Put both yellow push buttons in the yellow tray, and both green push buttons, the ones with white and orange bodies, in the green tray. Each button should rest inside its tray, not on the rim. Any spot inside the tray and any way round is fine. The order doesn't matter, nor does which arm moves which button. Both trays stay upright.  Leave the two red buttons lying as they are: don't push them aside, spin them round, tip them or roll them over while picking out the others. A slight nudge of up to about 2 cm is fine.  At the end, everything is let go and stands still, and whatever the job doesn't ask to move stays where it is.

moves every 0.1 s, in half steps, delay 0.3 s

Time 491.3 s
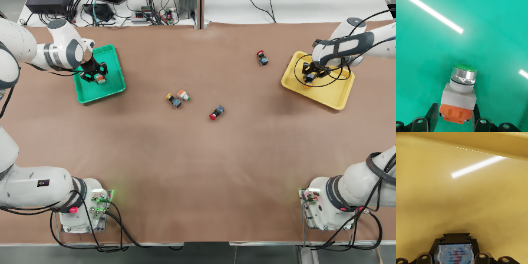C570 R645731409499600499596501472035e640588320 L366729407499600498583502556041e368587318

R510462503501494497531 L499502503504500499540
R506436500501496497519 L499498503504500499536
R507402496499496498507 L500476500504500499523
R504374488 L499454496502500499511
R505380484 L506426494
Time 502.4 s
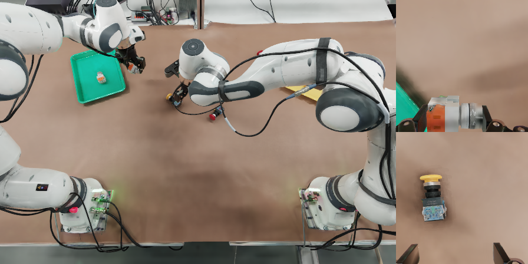C570 R483712372489599508571502570084e586603311 L417710409496600499596503471061e380584315

R470498510505492496500 L499490490
R476498510505494496500 L501494491
R480498511503494497500 L502498495
R483498512502496495500 L506502500
R485498511502496495500 L505504502
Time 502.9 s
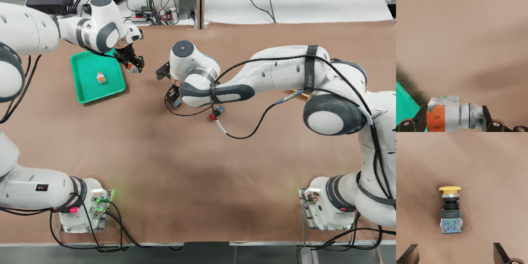C570 R474713371488599508568502573084e581609311 L417708408500600500595500470061e380582313

R482498510503496497500 L502506506
R486498509503496497500 L500506506
R492498509503496497500 L500506506
R498496511502498495500 L502504506
R502496512504498494500 L504504505
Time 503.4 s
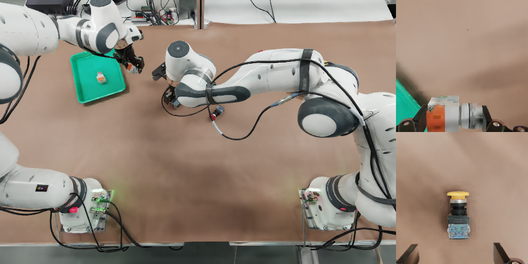C570 R471713370488599508566502575084e579612311 L417707407500600500595500470061e380581311

R503496514504500494500 L504504505
R503496514 L504504505
R501498510 L504504505
R500498506 L504502505
L502500506
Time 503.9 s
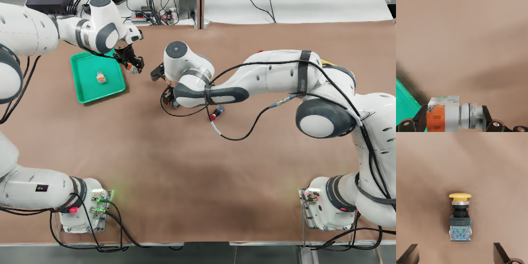C570 R470713371489599508565501576084e578613311 L417708407500600500595500470061e380581311

L501500504
hold
hold
hold
hold
